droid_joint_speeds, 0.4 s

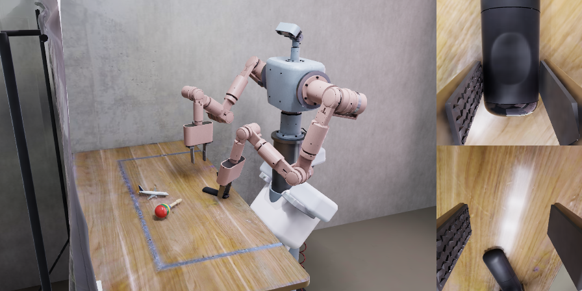R joints -50 107 75 -82 -3 125 99, 437 -119 116, 1 0 -100, -98 -21 -1, 58. L joints -104 -100 147 -106 -6 104 -5, 385 88 17, 17 -25 -95, -82 -57 1, 41. Camera 983 1680 873, -32 -88 -34, -94 34 0

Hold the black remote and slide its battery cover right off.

[0.00, 0.00, 0.00, 0.00, 0.00, 0.00, 0.00, 0.29, -0.05, -0.01, 0.01, 0.00, -0.05, 0.03, -0.01, 0.64]
